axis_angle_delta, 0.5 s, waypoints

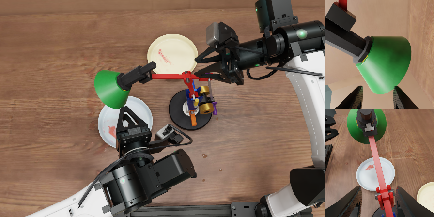R 330 -44 343, 3 87 -50, 99 -7 -8, 35. L 231 131 309, 93 29 -20, -26 17 -95, 31. Camera 36 40 917, 32 1 -95, -2 -100 -1

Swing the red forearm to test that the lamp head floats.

right position: 0.0 5.9 -1.1; rotation: 0.46 -0.27 0.85 15.1; gripper: 3.4
left position: -0.9 7.6 0.8; rotation: -0.91 0.17 0.37 27.9; gripper: 3.2
